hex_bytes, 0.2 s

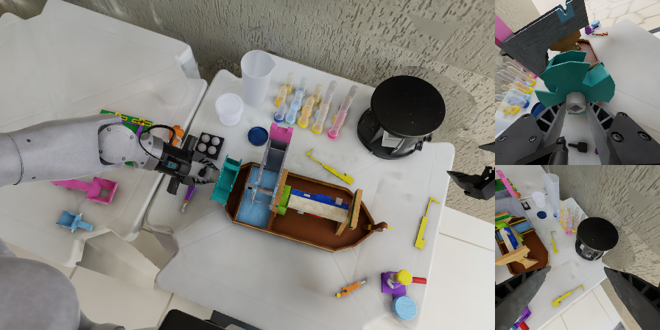R 430 609 268, -24 79 57, 81 -16 57, 82. L -86 784 308, 77 63 -4, -36 38 -85, 28. Camera 897, 0 92 39, 100 0 0

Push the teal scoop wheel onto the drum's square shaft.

8008008008008008000037EA7FD8518298A57ABFFF
